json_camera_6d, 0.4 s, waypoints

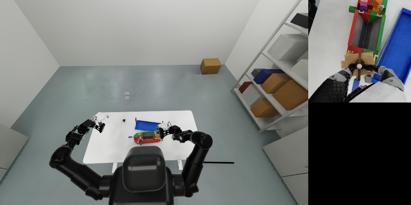R 34 271 1064, -48 65 59, -30 -75 59, 12, tips -1 130 191, -1 164 211, -15 121 160, -37 126 155, -59 132 151. L -452 175 1081, 7 47 88, 39 -82 41, 72, tips 4 87 198, 5 187 209, 18 115 159, 40 119 155, 62 123 151. Camera 1141, 2 -63 -77
{"right": {"position": [0.034, 0.271, 1.064], "rotation": [-0.826, -0.112, -0.552, -0.295, -0.749, 0.593], "gripper": 0.012, "thumb": [-0.001, 0.130, 0.191], "index": [-0.001, 0.164, 0.211], "middle": [-0.015, 0.121, 0.160], "ring": [-0.037, 0.126, 0.155], "little": [-0.059, 0.132, 0.151]}, "left": {"position": [-0.452, 0.175, 1.081], "rotation": [-0.919, -0.313, 0.241, 0.389, -0.825, 0.411], "gripper": 0.072, "thumb": [0.004, 0.087, 0.198], "index": [0.005, 0.187, 0.209], "middle": [0.018, 0.115, 0.159], "ring": [0.040, 0.119, 0.155], "little": [0.062, 0.123, 0.151]}}

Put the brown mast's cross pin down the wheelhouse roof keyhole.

{"right": {"position": [0.031, 0.270, 1.062], "rotation": [-0.834, -0.130, -0.536, -0.262, -0.762, 0.592], "gripper": 0.000, "thumb": [-0.001, 0.129, 0.191], "index": [-0.001, 0.164, 0.211], "middle": [-0.015, 0.121, 0.160], "ring": [-0.037, 0.126, 0.155], "little": [-0.059, 0.132, 0.151]}, "left": {"position": [-0.451, 0.175, 1.082], "rotation": [-0.919, -0.312, 0.240, 0.387, -0.825, 0.411], "gripper": 0.077, "thumb": [0.004, 0.087, 0.198], "index": [0.005, 0.186, 0.210], "middle": [0.018, 0.115, 0.159], "ring": [0.040, 0.119, 0.155], "little": [0.062, 0.123, 0.151]}}
